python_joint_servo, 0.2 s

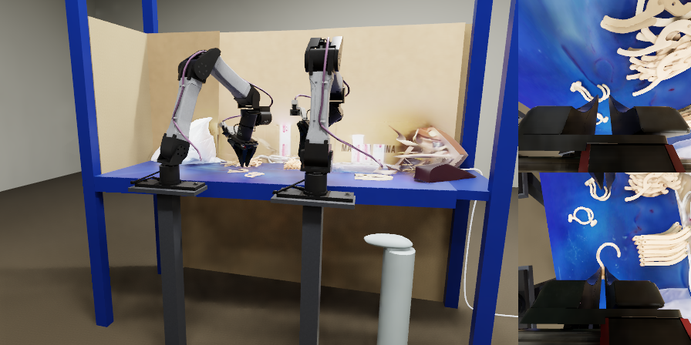R joints -3 96 64 -58 -50 -86, 288 -134 84, 3 77 -64, 100 -8 -6, 5. L joints -29 109 76 -58 -20 -88, 309 89 31, 14 30 -94, 86 -50 -3, 20. Camera -1009 -361 268, 94 28 -19, 28 -96 0
right.servo_j([-0.044, 1.684, 1.113, -1.007, -0.869, -1.505])
right.gripper.move(0.005)
left.servo_j([-0.507, 1.905, 1.319, -1.004, -0.346, -1.543])
left.gripper.move(0.020)

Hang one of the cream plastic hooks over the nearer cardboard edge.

right.servo_j([-0.063, 1.702, 1.185, -1.043, -0.864, -1.534])
right.gripper.move(0.000)
left.gripper.move(0.019)
